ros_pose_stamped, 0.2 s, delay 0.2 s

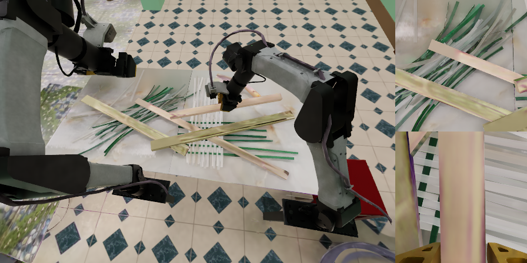R 354 40 95, -15 40 -90, 95 31 -2, 29. L 277 361 315, 49 3 -87, 2 -100 -2, 94. Camera -55 36 619, 46 14 -88, 16 -98 -7
right_pose: {position: {x: 0.3538, y: 0.0397, z: 0.0949}, orientation: {x: -0.576, y: -0.788, z: -0.122, w: 0.182}}
right_gripper: {position: 0.0293}
left_pose: {position: {x: 0.2774, y: 0.3615, z: 0.3147}, orientation: {x: -0.967, y: -0.006, z: -0.253, w: 0.012}}
left_gripper: {position: 0.0940}

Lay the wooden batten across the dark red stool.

right_pose: {position: {x: 0.3700, y: 0.0439, z: 0.1147}, orientation: {x: -0.573, y: -0.793, z: -0.120, w: 0.170}}
right_gripper: {position: 0.0000}
left_pose: {position: {x: 0.2774, y: 0.3615, z: 0.3149}, orientation: {x: -0.967, y: -0.006, z: -0.254, w: 0.012}}
